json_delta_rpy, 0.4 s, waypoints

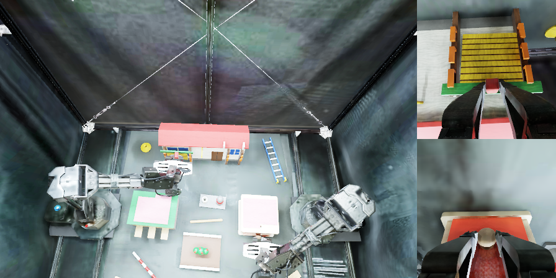R -95 -218 66, 41 0 -91, 4 100 2, 20. L 225 128 146, 68 1 -73, 1 100 3, 16. Camera -216 4 1238, 43 -1 -90, 2 -100 2

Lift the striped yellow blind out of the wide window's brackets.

{"right": {"position": {"x": 4.9, "y": 0.2, "z": -4.0}, "rotation": {"roll": -0.7, "pitch": -0.7, "yaw": 0.8}, "grip": 0.16}, "left": {"position": {"x": -20.2, "y": 0.1, "z": 15.7}, "rotation": {"roll": -1.2, "pitch": -0.3, "yaw": 0.0}, "grip": 0.09}}
